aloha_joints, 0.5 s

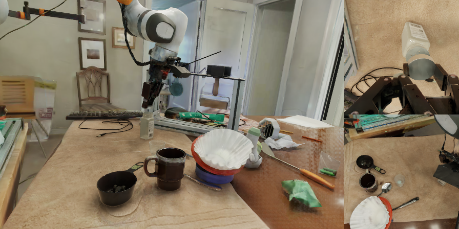R joints -36 29 46 -123 -11 132 -117, 506 128 139, -21 20 -96, -72 -69 1, 42. Camera 209 -652 295, 45 86 -22, 89 -45 7
[-0.627, 0.499, 0.797, -2.145, -0.200, 2.301, -2.048, 0.47]

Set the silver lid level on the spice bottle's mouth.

[-0.602, 0.538, 0.761, -2.154, -0.234, 2.362, -2.050, 0.01]
